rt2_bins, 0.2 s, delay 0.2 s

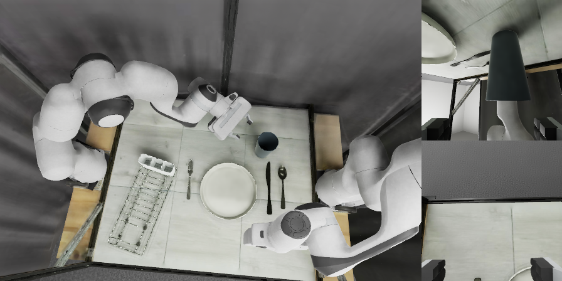R -257 -225 253, -17 -1 -99, -1 100 -1, 75. L 187 -120 171, -53 -79 -31, 83 -56 0, 76. Camera -266 -5 1234, 34 2 -94, 9 -100 2

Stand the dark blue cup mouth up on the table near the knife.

0 128 128 128 128 128 128 0 128 128 128 128 128 128 1
